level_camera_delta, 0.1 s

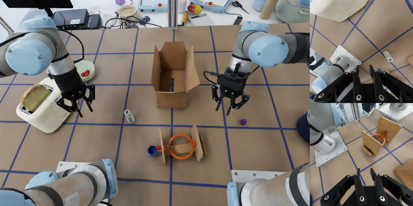R 222 641 319, -19 86 -47, -83 12 55, 39. L -309 561 295, 8 92 -38, 75 19 63, 36. Camera 775, -7 87 49, 100 8 0

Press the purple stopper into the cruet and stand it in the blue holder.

R518513506496489503499 L480491509504512499499
